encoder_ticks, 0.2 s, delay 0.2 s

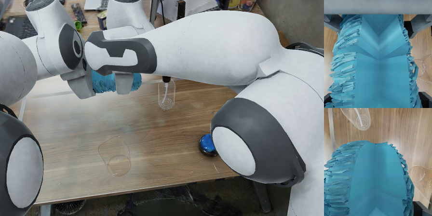R joints 24 22 4 -102 11 128 154, 576 79 254, -1 19 -98, -100 -4 0, 68. L joints 3 9 -10 -119 -12 129 134, 574 165 261, 1 -19 -98, -100 -4 0, 78. Camera 5 27 880, 57 -9 -82, -15 -99 0
2322,2297,2092,889,2171,3502,3800,68,2083,2154,1938,699,1911,3514,3572,78

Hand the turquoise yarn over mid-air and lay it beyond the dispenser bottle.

2322,2300,2091,894,2170,3501,3801,60,2083,2154,1938,700,1911,3514,3572,78
